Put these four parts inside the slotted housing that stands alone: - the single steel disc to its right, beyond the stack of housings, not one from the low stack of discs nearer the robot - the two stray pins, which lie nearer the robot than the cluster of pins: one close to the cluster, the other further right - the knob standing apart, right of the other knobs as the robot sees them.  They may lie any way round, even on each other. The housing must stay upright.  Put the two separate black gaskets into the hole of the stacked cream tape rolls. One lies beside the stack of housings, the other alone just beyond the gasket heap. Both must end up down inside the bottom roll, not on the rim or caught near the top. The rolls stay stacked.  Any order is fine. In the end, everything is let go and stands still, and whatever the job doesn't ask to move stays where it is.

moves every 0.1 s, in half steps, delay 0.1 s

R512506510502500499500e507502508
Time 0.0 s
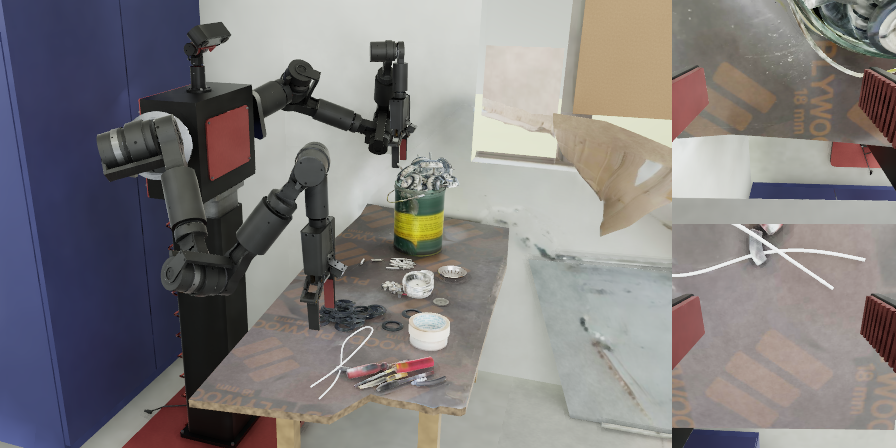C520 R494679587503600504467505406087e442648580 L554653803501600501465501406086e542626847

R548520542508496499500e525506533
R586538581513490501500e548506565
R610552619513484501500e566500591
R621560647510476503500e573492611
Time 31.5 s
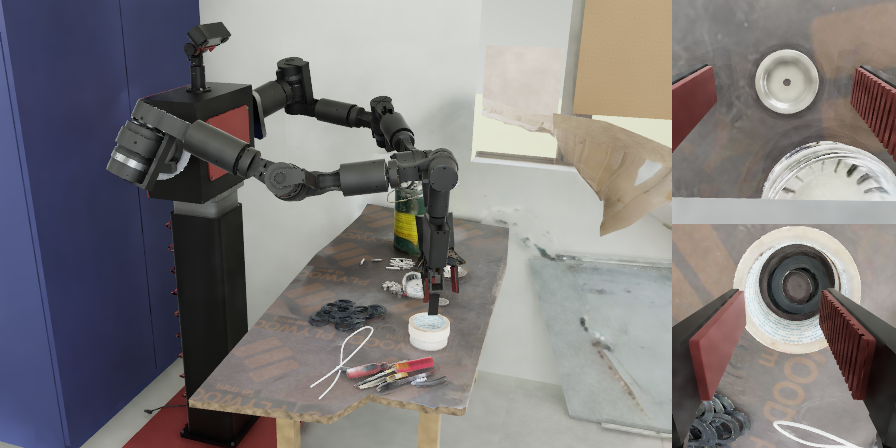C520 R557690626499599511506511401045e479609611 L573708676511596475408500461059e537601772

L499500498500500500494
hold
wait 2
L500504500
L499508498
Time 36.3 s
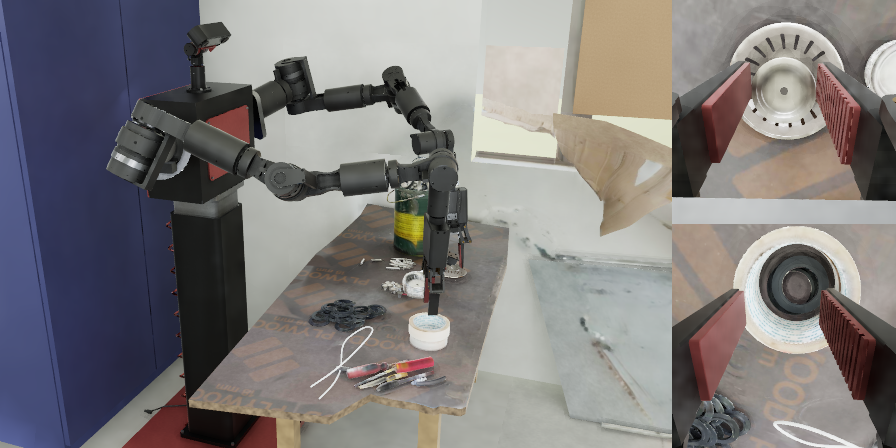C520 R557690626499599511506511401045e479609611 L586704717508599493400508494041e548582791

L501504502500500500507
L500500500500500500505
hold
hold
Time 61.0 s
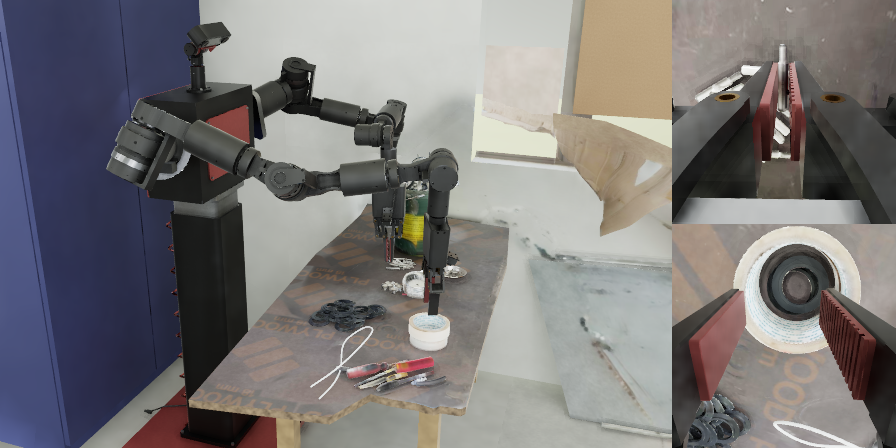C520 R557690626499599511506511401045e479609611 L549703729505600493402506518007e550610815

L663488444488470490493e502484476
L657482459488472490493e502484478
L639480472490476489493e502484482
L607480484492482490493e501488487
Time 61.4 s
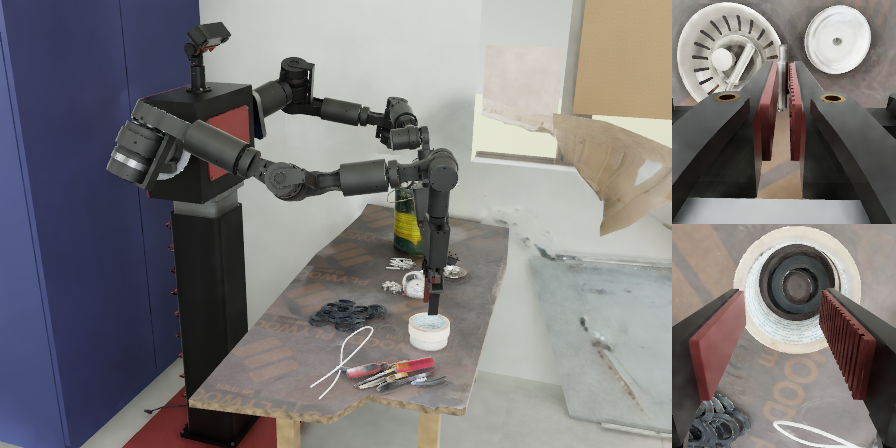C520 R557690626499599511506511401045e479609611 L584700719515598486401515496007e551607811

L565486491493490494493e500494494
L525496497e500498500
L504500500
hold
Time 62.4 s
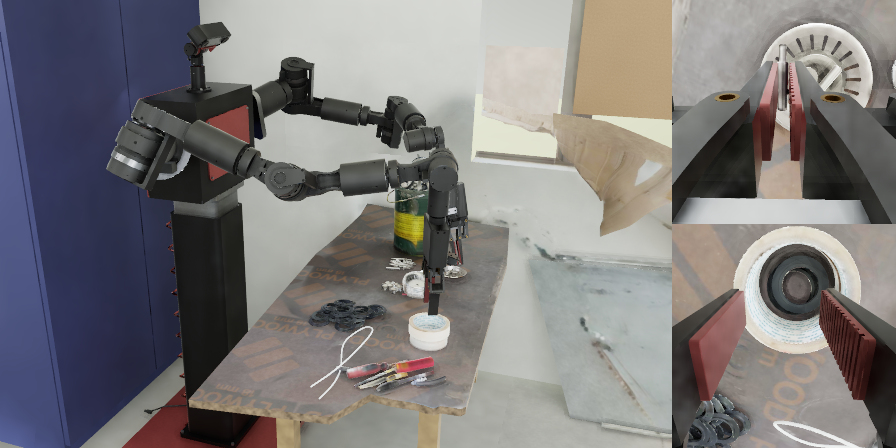C520 R557690626499599511506511401045e479609611 L590702718518597484402517493007e550607810

L501510502500500500514
L500502500500500500507
L500500500500500500506
hold
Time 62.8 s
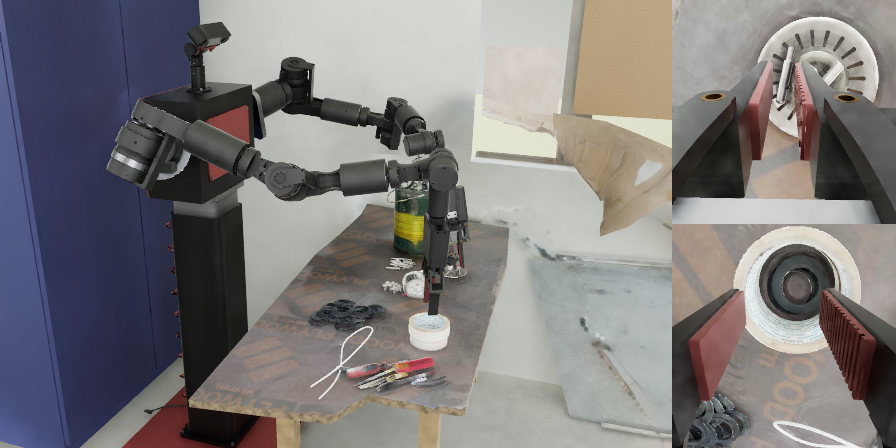C520 R557690626499599511506511401045e479609611 L590703718518597484402517493014e550608810

hold
hold
L500492500
L500484500
L500478500500500500532
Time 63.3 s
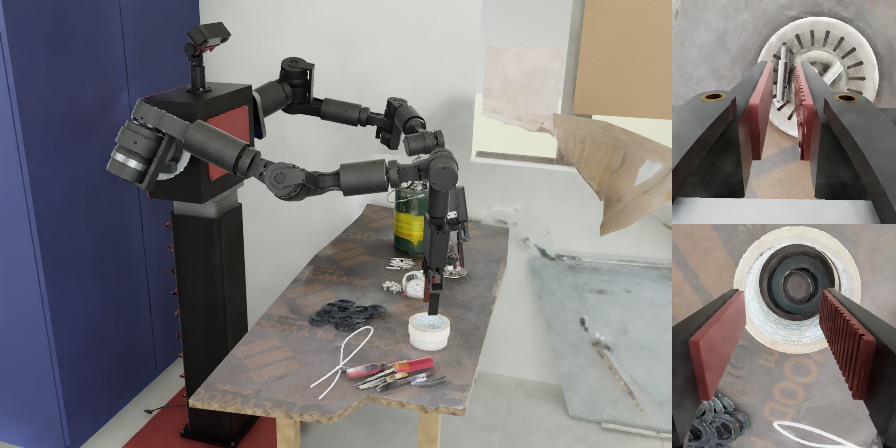C520 R557690626499599511506511401045e479609611 L590703718518597484402517493014e550607810

L500472500500500500532
L500470500500500500522
L500470500500500500505
L502472499
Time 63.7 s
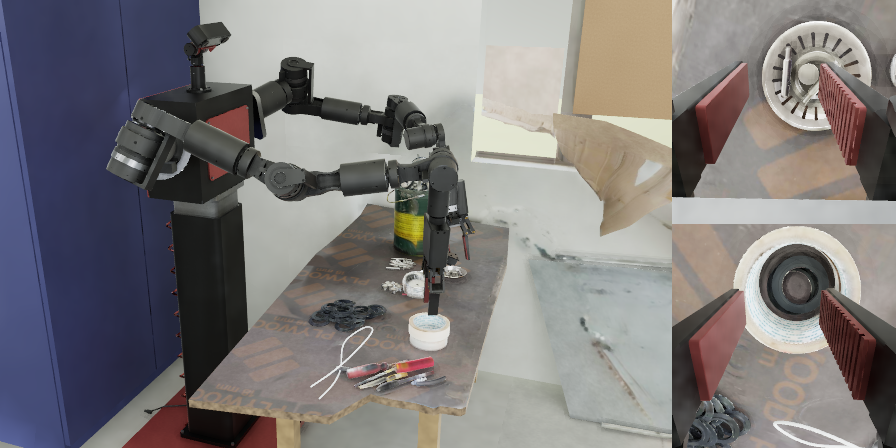C520 R557690626499599511506511401045e479609611 L590697719518597485402517493044e551605810

L501472497
L499482498
L500494500
hold
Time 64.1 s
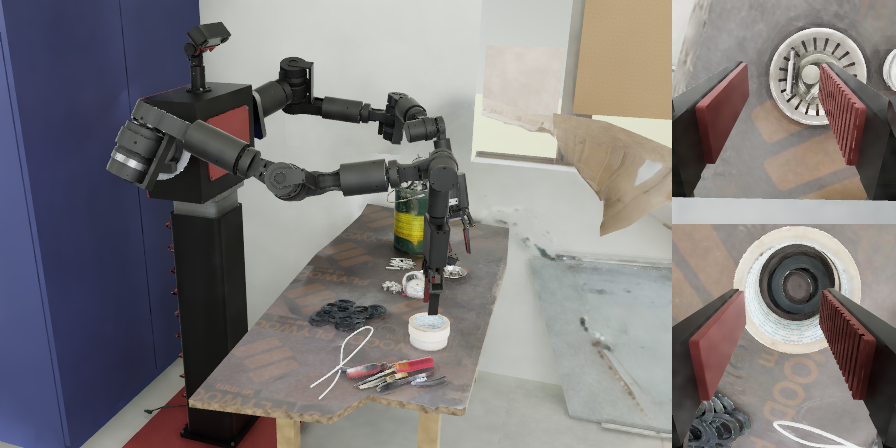C520 R557690626499599511506511401045e479609611 L590693718518597484402517493044e551603810

hold
hold
hold
hold
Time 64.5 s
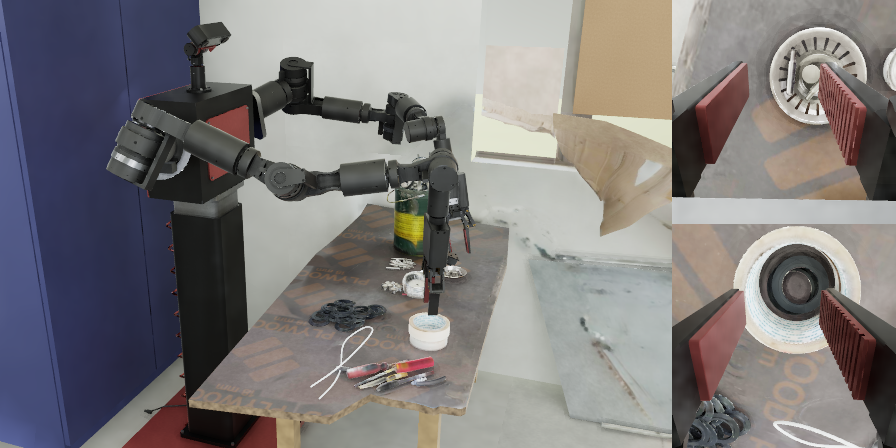C520 R557690626499599511506511401045e479609611 L590693718518597484402517493044e551603810

hold
hold
hold
hold
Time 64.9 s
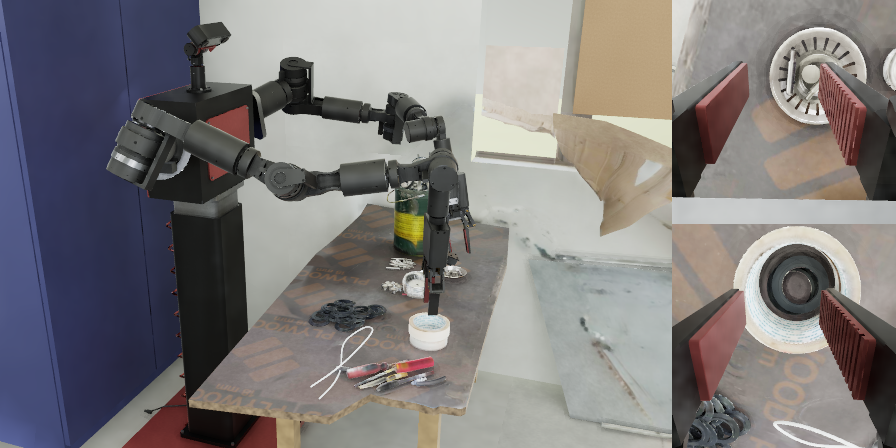C520 R557690626499599511506511401045e479609611 L590693718518597484402517493044e551603810

hold
hold
hold
hold
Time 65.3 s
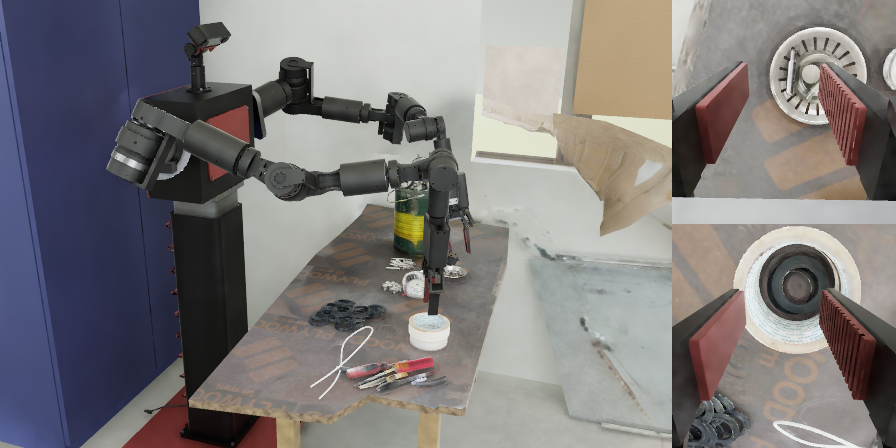C520 R557690626499599511506511401045e479609611 L590693718518597484402517493044e551603810

done
